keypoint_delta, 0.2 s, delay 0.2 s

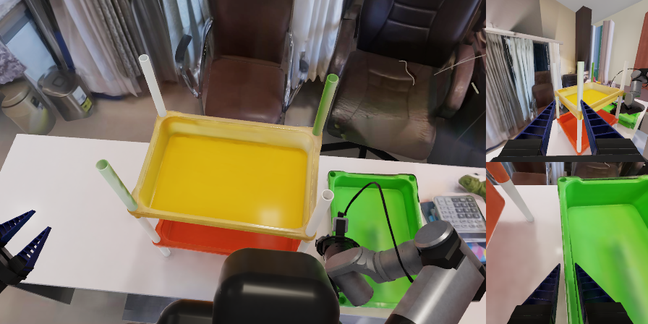R 281 1148 358, 10 73 67, 99 -3 -11, 30. L -407 665 238, 64 -17 75, 76 0 -65, 51. Camera 1204, -1 87 49, 100 1 0

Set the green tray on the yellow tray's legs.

R501500501529499497469501504 L500500500503500497496500503
